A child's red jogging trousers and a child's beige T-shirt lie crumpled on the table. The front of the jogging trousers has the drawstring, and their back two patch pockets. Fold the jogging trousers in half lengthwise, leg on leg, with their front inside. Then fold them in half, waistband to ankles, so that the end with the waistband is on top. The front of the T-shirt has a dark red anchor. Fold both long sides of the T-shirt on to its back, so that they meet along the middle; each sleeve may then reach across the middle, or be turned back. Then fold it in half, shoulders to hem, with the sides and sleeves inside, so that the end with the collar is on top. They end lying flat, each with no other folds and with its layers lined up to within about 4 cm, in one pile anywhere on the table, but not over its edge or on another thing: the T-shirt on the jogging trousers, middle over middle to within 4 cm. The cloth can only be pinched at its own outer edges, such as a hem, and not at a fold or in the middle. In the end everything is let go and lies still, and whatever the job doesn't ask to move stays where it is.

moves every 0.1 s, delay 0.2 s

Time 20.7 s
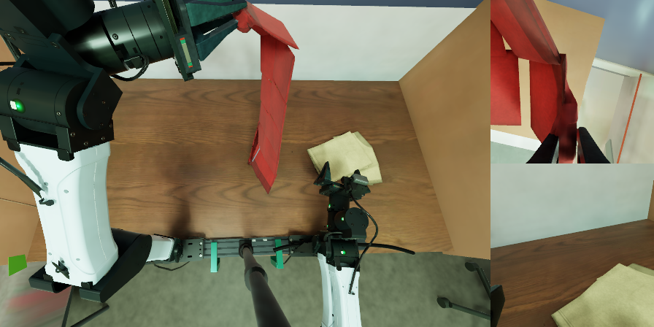C571 R584649295522509597597512477099 L502545314592502539491403524012

hold
hold
hold
hold
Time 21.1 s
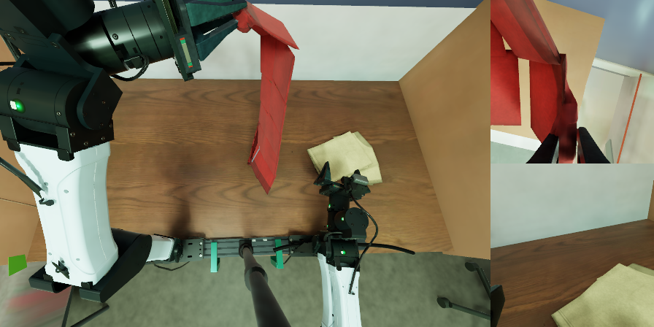C571 R584649295522509597597512477099 L502545314592502539491403524012

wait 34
L505500507501495499490
L509501514501490497490
L514504523501484495490
L517507531500480493490
L517509537499477491490
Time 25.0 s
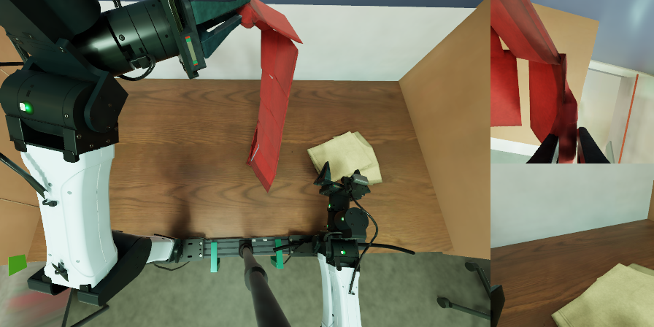C571 R584649296522509597597512477099 L504544315590498543489402519012

L515511541498474491490
L514511542498473490490
L512509542499472490490
L513511544498472490490
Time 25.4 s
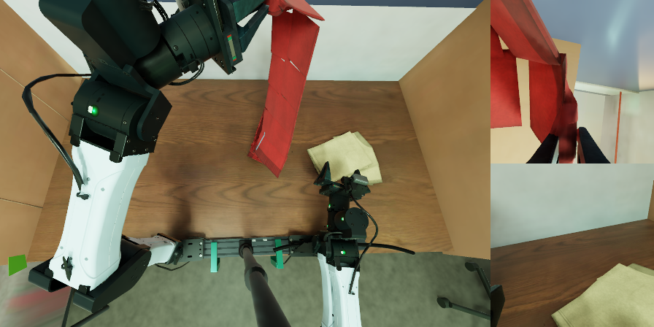C571 R584649296522509597597512477099 L512545323581488558479403510012

L514517547497474491490
L511523542495479495490
L510525538494482497490
L510519531497484497490
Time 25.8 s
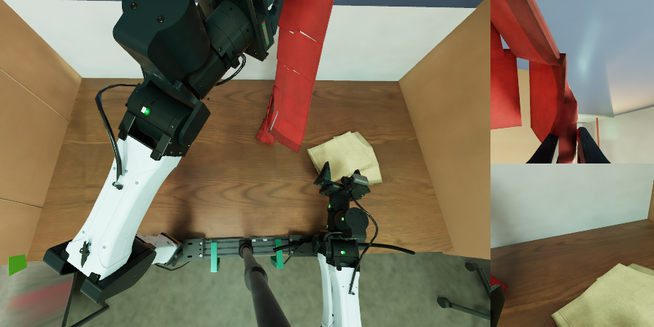C571 R584649296522509597597512477099 L517542331563476574466406499012

L511514526499486497490
L511513523499488498490
L508511518498491499490
L508507514499493499490
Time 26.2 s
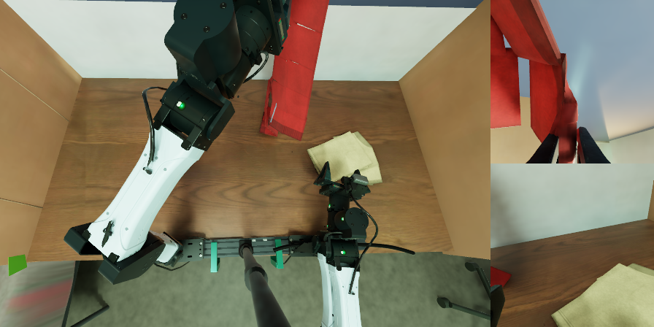C571 R584649296522509597597512477099 L520546339551475582463407495012

L507502511501494498490
L509500510502494498490
L510502511501494498490
L511505512500495499490
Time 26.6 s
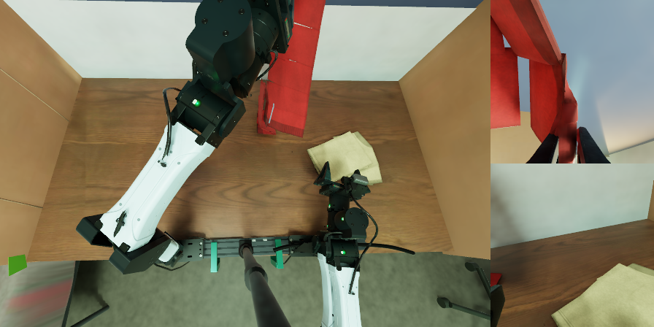C571 R584649296522509597597512477099 L520548342544474586462408492012

L509505510500496500490
L508504507
L507502504
L508501503
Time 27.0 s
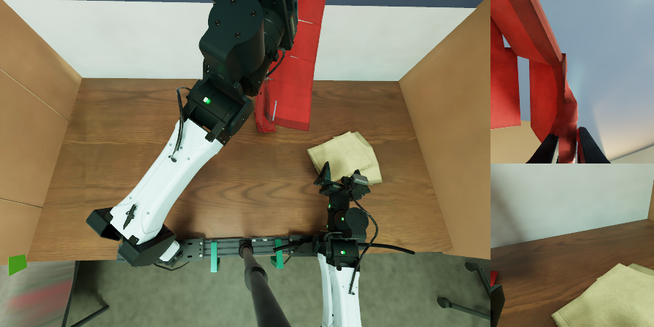C571 R584649296522509597597512477099 L521549344539473588462408489012

L508501503
L508501503
L507503503
L505503503
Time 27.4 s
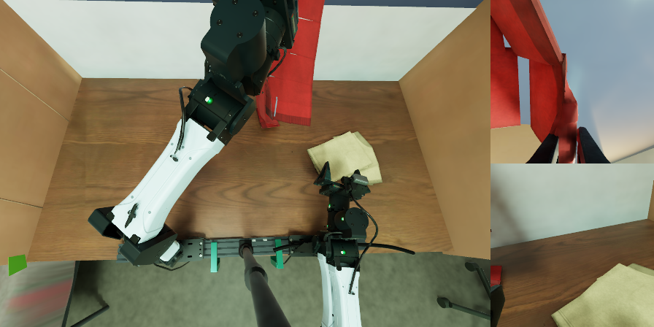C571 R584649296522509597597512477099 L521548345538473588462408488012

L503501501
hold
hold
hold
